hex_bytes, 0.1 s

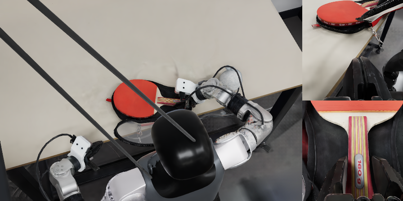R 87 1174 603, -71 70 8, 12 1 99, 29. L -162 1133 434, 60 40 70, 77 -2 -64, 0. Camera 1187, 0 89 46, 100 0 0

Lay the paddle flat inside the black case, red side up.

800800800800800800F4D8077EC817800800800FFF
